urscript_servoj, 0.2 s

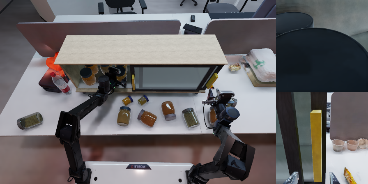R joints -30 92 39 55 -29 1, 437 -447 212, 100 1 1, 1 -100 0, 37. L joints -15 116 80 22 9 4, 580 125 175, 88 -40 -26, -42 -91 0, 86. Camera 6 -15 891, 52 2 -85, 2 -100 -1
servoj([-0.5172, 1.6029, 0.6847, 0.9645, -0.5091, 0.0109]) # right
rq_move(150) # right
servoj([-0.2544, 2.0203, 1.3994, 0.3911, 0.1639, 0.0708]) # left
rq_move(7) # left

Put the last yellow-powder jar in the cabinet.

servoj([-0.2544, 2.0203, 1.3972, 0.3981, 0.1647, 0.0728]) # left
rq_move(69) # left
